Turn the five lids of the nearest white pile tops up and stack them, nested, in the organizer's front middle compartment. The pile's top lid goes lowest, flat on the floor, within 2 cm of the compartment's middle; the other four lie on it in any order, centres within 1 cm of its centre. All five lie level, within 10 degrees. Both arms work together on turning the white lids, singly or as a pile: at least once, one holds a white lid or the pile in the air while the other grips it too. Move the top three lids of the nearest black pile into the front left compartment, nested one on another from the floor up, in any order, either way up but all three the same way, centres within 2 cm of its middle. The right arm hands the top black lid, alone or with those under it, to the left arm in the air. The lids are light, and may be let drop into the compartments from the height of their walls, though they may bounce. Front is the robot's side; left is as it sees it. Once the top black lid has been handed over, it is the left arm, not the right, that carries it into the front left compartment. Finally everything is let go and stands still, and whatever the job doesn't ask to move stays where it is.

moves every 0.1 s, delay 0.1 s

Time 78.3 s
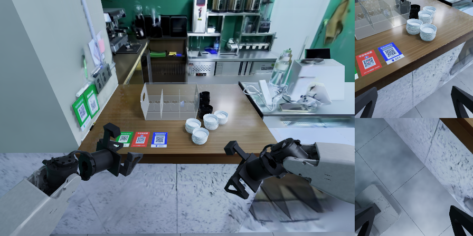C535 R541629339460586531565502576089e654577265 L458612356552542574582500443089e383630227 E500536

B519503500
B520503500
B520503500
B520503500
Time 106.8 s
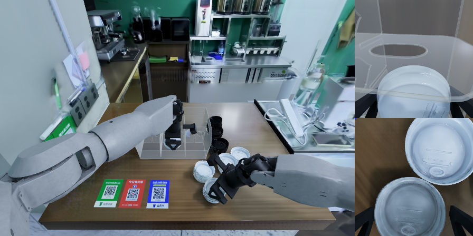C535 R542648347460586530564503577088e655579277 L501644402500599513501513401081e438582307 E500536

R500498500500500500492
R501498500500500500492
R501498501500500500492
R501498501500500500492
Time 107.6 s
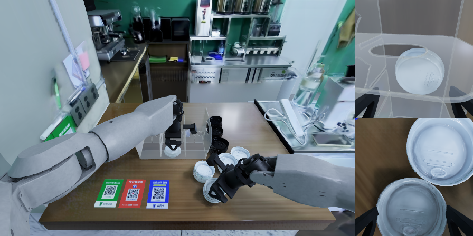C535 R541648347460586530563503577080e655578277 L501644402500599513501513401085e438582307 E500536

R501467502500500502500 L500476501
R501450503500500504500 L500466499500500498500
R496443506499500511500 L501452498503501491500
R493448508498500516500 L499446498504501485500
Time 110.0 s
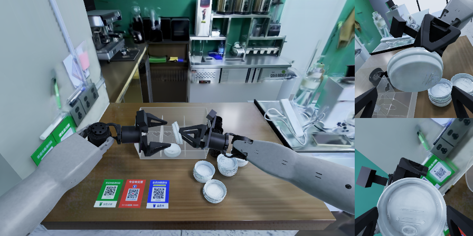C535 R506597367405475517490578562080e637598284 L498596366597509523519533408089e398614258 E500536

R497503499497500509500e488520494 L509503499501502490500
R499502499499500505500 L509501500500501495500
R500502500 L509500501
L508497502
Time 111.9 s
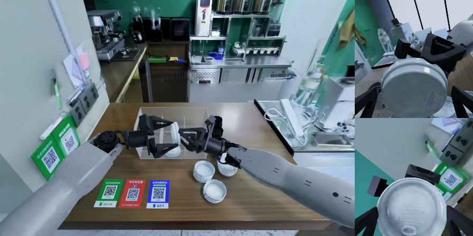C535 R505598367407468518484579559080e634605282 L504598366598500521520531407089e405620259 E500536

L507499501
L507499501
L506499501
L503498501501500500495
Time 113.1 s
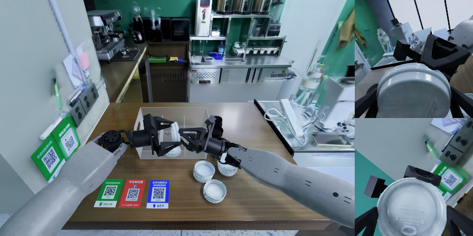C535 R505598367407468518484579559080e634605282 L507598367598500521520532407080e406621260 E500536

R500499500500500500510
R500499500500499500507
hold
hold
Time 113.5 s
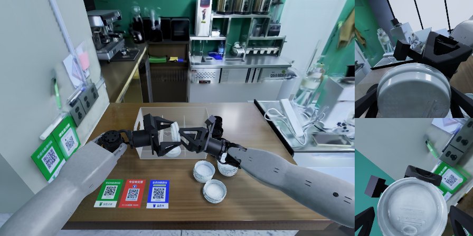C535 R506598367407467517483579559089e634604282 L507598367598500521520532407080e406621260 E500536

hold
R503499501 L496498499
R507499502 L494498498
R510499502 L491499499
R513500503 L489499499
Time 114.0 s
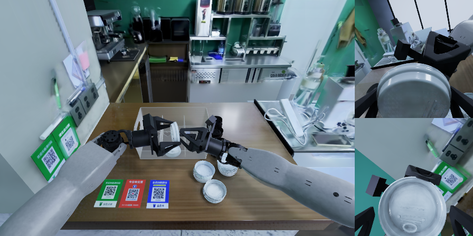C535 R507599367407467517483579559089e634604282 L507598366598500521520532407080e406621260 E500536

R513500500501501494500 L492499504499499506500
R512500497502501490500 L495500510498499511500
R518502491504500485500e524484489 L496497519497498516500
R522504484505499482500 L497491526497497518500
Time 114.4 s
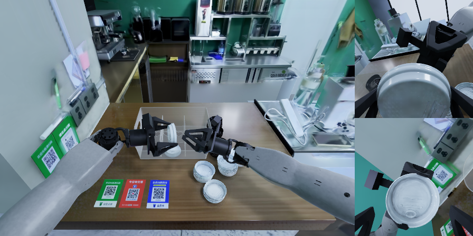C535 R512601367404477518492579561089e640601279 L504601369597511522518530406080e404617262 E500536

R526513481504500482500 L498492528498498517500
R529516482503500484500 L498493527498498515500
R524515485502500487500 L498496524498498513500
R521517485503500487500 L501498521498499512500
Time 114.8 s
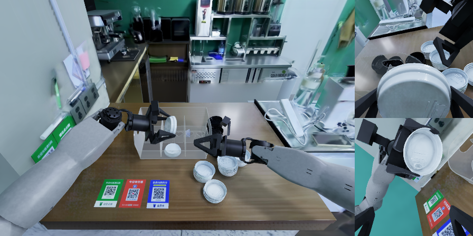C535 R523607360401502517512575565089e651594273 L502601380590537525514530406080e405608273 E500536

R521520484504500487500 L501501522498499512500
R521520483503500487500e516492482 L501502523498499512500
R523522484502500486500 L501502523498498514500
R523522483503500485500 L501504524498498515500
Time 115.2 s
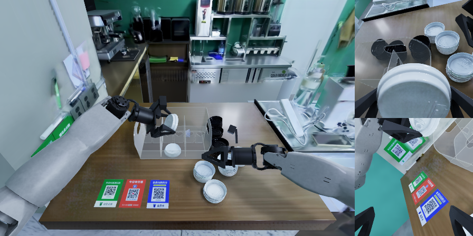C535 R529614355403517517524568569089e657590268 L502605387582552524510528405080e408602281 E500536

R518520485502500487500 L502502519498499512500
R518519485503500486500 L502504518498498513500
R521521485504500483500 L500509518497498517500
R512511489502499489500 L501505512498499511500
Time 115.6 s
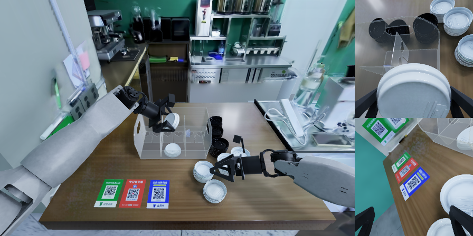C535 R538627347410540519540557572089e662586262 L501611395565572523507525403080e413595290 E500536

R512509492502500488500 L503500509498499511500e514489514
R513515490504500483500 L502507508497498516500
R512514488505499481500 L501512508497497519500
R511513489504499481500 L505509503496499519500
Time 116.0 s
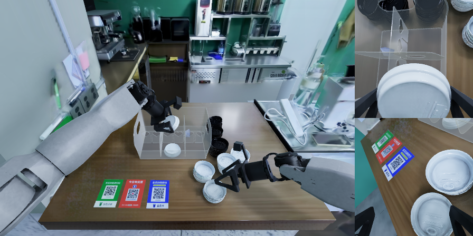C535 R543632345420556521550545574089e664583260 L500616398550584522505522403080e418590295 E500536

R508509493505500481500 L503504502496498519500
R505506495505499481500e497498506 L502502504497498519500
R501504496504499481500 L502501504497498519500
R497505497504499481500 L502502503497498519500
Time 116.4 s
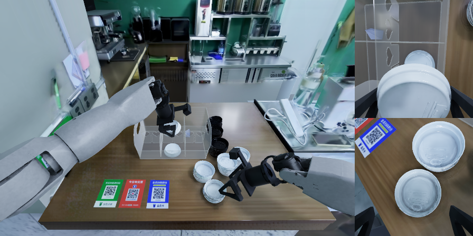C535 R549639342439575525561524576089e664582261 L500621398524596516502516401080e425582302 E500536

R491504499504498483500 L504501503498498516500
R490505502504498485500 L505501503498499513500
R492504501502499492500e492488519 L503499503499499507500
R492503500e496483515 L502500502
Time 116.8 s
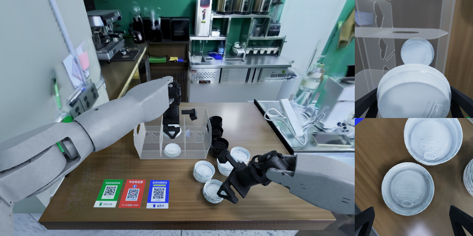C535 R547642343458586529564505577089e660583267 L500624399502599512501512401080e432576307 E500536

R496499504501500500500e498483512 L501502501
R497496508 L499503501500500501500e500494501
R495498507501500499500 L499503500e500493502
R495502503 L500502500
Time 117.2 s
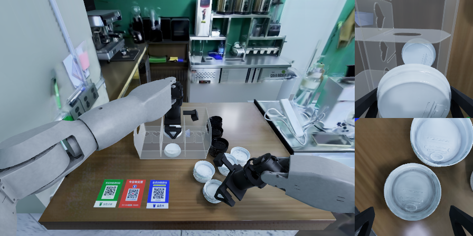C535 R545643343459586530563503577089e659579271 L501626399500599512501512401080e433575308 E500536

R495503502e496493508 L501501501
R497505501e497492506 L501502501
R499500503
R497493505
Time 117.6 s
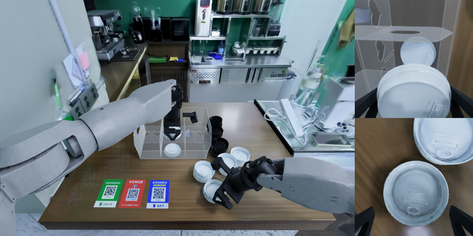C535 R544647342460588528563504578089e658578273 L500627400499599512501512401080e433574308 E500536

R498496503 L501498500
R499498501 L501498500
R499498500 L501498500
R499498500
R499498500
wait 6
R499501501 L500507501
R498503501 L500515501
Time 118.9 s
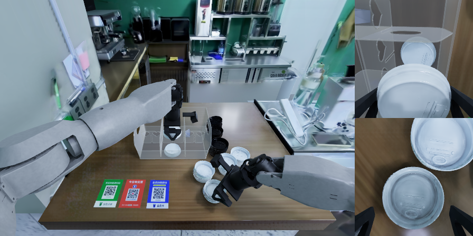C535 R544646343460587529563503578089e657578274 L500627400499599513501513401080e433575308 E500536

R497506501 L500525500
R497508501 L500528499
R497508501 L500526499
R498506500 L500517499
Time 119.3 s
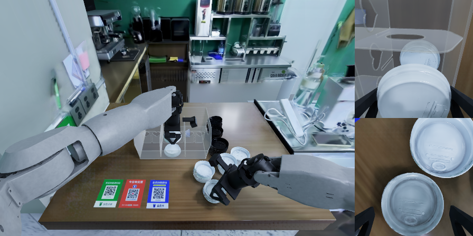C535 R542646345459586530563503578089e656578275 L500635401499599513502513401080e435578308 E500536

R499505500 L500513499
R500505500 L500511500
R499505500 L500510500
R499505500 L500509500
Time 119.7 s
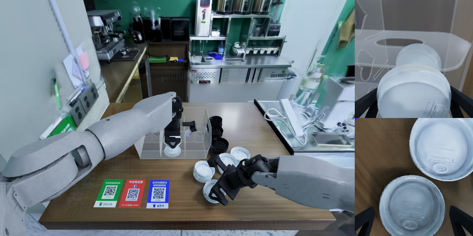C535 R542648345459586530563503578089e656579276 L500640401499599513502513401080e436581307 E500536

R499504500 L500510499
R500503500 L500507499
R500503500 L500506499
R500504500 L500507499
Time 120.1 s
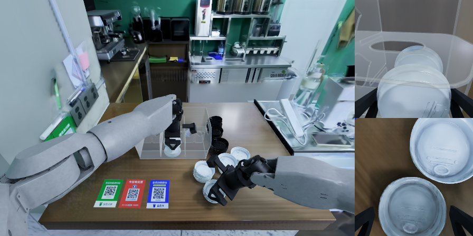C535 R541649346459586530563503578089e655580276 L500643401499599513501513401080e437583307 E500536

R500504499 L499506499
R500503499 L500504498
hold
hold
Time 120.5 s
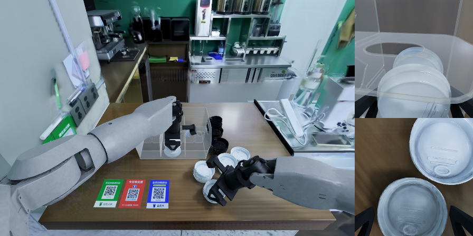C535 R541650346460586530563503578089e655580276 L500645401499599513501513401080e437583307 E500536

hold
hold
hold
hold
hold
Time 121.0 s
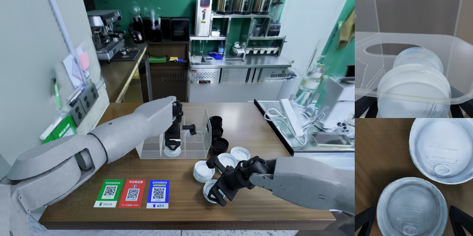C535 R541650346460587530563503577089e655580276 L500645401499599513501513401080e437583307 E500536

hold
R500499500500500500495 L500499500500500500514
R500499500500500500495 L500499500500500500505
R500499500500500500492
R500498500500500500492
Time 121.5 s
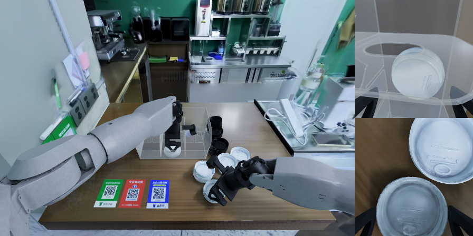C535 R541650346460587530563503577083e655580276 L500645401499599513501513401086e437583307 E500536

R500498499500500500492
R500498499500500500492
R500498500500500500495
R500499500500500500495
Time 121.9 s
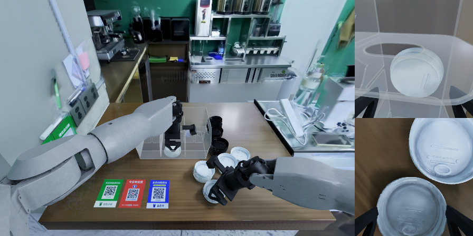C535 R541650346460587530563503577080e655580276 L500645401499599513501513401085e437583307 E500536

R501491501500500500506 L500494501
R501483503 L500489502
R501466503500500502500 L500477501500500499500
R500450503500500504500 L500466498500500498500
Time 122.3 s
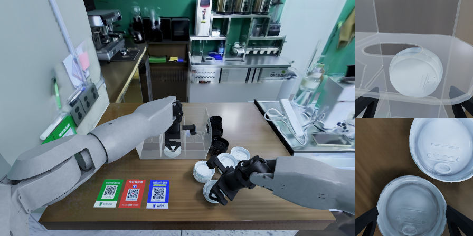C535 R541649345460587528563504577080e655579276 L500644401499599512501512401085e436583307 E500536

R496442507499500511500 L500452498503501491500
R493447508498500516500 L498445499505501485500
R489460511497501518500 L492454494504501482500
R484470513496501519500e501491502 L490466489504501482500
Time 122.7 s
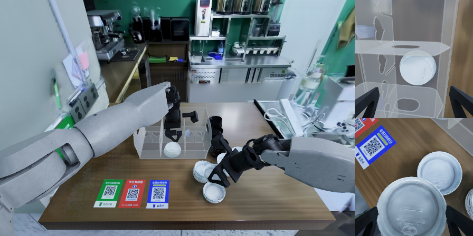C535 R538626348445579527561517577080e658574275 L503625400516598515501515401085e429580305 E500536

R478478515495500519500e495496508 L491479477503502481506
R476477517496500519500 L492488468503502481506
R473475519497501520500 L492494463502502482500
R473479517496500519500 L490494463503502483500
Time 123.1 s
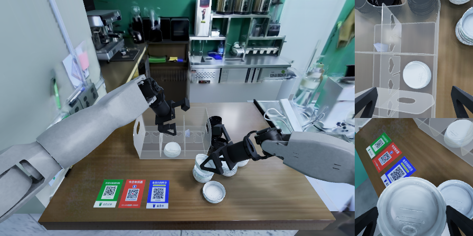C535 R528615354422559522552541575080e656574277 L502613390546586522505522403089e414587294 E500536

R484491510497500511500 L493498475501502490500e480520475
R484494508497500511500 L493495478502502489500e483520475
R480486512496500517500 L497489476504502483500
R478484514495500520500 L498487468503503480500
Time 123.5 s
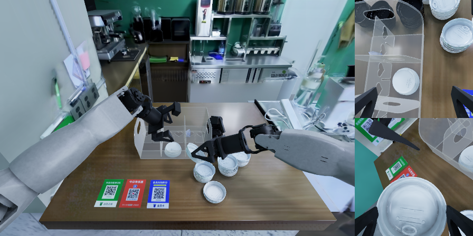C535 R521611357413545519543552573080e653577280 L501609382561576523506525403089e406595284 E500536

R479486514496501519500 L492496470502502481500
R480489510495500519500 L493498474503502481500
R481490509495500520500 L496498476503502481500
R484491509495500520500e483528502 L498496479503503481500
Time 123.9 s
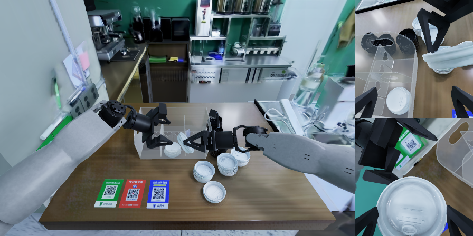C535 R512603363403516517523569569080e646585283 L500603371583550525511529405089e399604270 E500536

R486493508495500520500e482529501 L497497482503503481500
R488497505494500520500 L498498486503502481500
R490499504495500519500 L499499488503502481500
R492498503495500519500 L500500491503503481500
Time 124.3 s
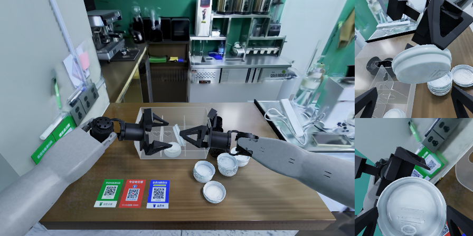C535 R508600366402492516504576565080e641594283 L499600366593527524515531406089e398612261 E500536

R494496504495500519500 L500498494503503481500
R496498502496500514500 L503501498502502486500
R497501501497500510500e489518495 L506501500501501491500e516517496
R499499500499500505500e493512496 L509500501501501495500e514511500
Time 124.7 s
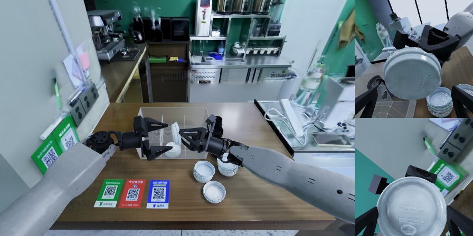C535 R506598366406470517486579560080e635602283 L500600364598504522520531407089e401619256 E500536

L509497502
L508498502
L506497503
R500498500 L506498502
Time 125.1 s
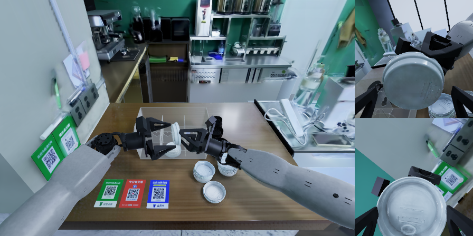C535 R506599366407467517483579559080e634605282 L502599365598499521521531407089e405622257 E500536

R500498500 L507499501
L504499501
L502499501
hold
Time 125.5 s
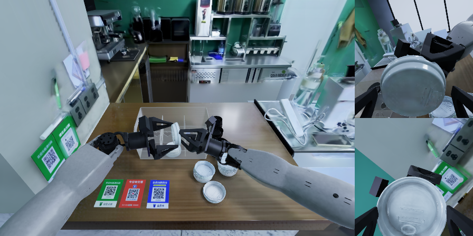C535 R506599366407467517483579559080e634605282 L504599365598499521520532407089e406622257 E500536

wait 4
L501498500
L502497501
L506497502
L509498502
L508498501
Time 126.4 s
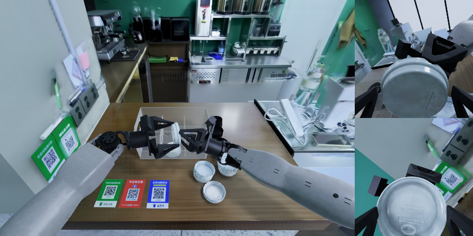C535 R506599366407467517483579559080e634605282 L506599366598500521520532407089e407622259 E500536

L506498501
L503498501500500501495
L501498501500500500495
L500498500500500500492
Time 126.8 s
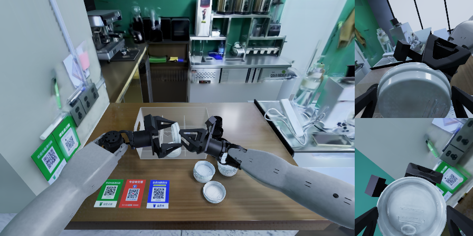C535 R506599366407467517483579559080e634605282 L508599366598500521520532407086e408623260 E500536

L499499500500500500492
L499498500500500500492
L499498500500499500492
L499498500500499500495
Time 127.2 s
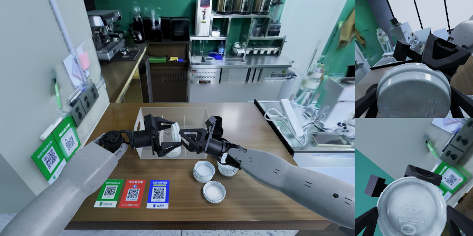C535 R506599366407467517483579559080e634605282 L508599366598500521520532407080e408622260 E500536

L499499500500499500495
R500498501500500500514 L500499501500500500506
R500499500500500500510
R500499500500500500507
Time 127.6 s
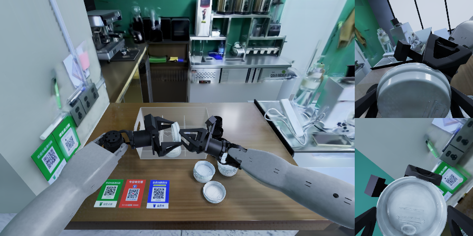C535 R506599366407467517483579559086e634605282 L508599367598500522520532407080e408622260 E500536

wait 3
R504498501 L497498499
R507499502 L494499498
R511500502 L491499498
R514500503 L489499499
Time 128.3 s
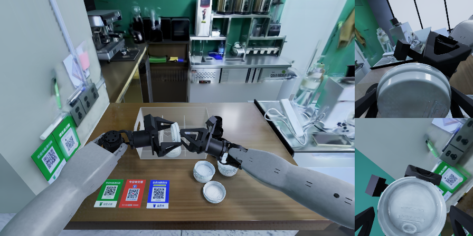C535 R507599366407467517483579559089e635605281 L507599366598501521520532407080e407622260 E500536

R513500501501501494500 L492500504498499505500
R512501498502501489500 L495500510498498510500
R518503491504500484500 L497498519497498516500
R523504484505499482500 L497493526497498518500
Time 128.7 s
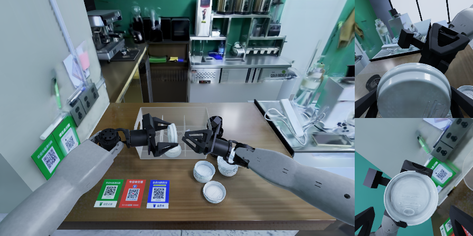C535 R512602366404478518493579560089e640601279 L505601368597511523518530406080e405619261 E500536

R528510483505501483500e530482481 L497492529498498518500
R529517483504501484500e527487478 L497493528499498516500
R523518484502500487500 L498495523499498512500
R521524482501500487500 L499498522498498511500
